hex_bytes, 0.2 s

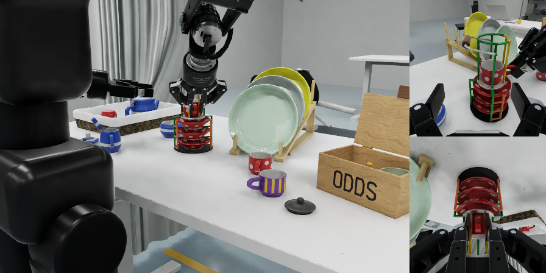R -23 186 968, -9 77 63, -99 0 -14, 23. L -136 151 1034, 98 13 15, 15 0 -99, 85. Camera 304, 0 26 97, 100 0 0

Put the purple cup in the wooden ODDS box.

7E97FE7707F47FD7F8B8A80080080080080080007A
